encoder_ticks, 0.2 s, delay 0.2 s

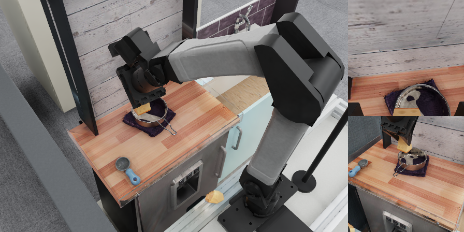R joints 15 87 54 -18 13 16, 360 66 94, 65 -6 -76, -10 -99 0, 33. Camera -122 342 706, 50 -39 -77, -62 -78 0
2215,3042,2666,1844,2198,2228,33

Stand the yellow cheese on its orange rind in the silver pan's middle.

2100,3076,2591,1943,2042,2045,22
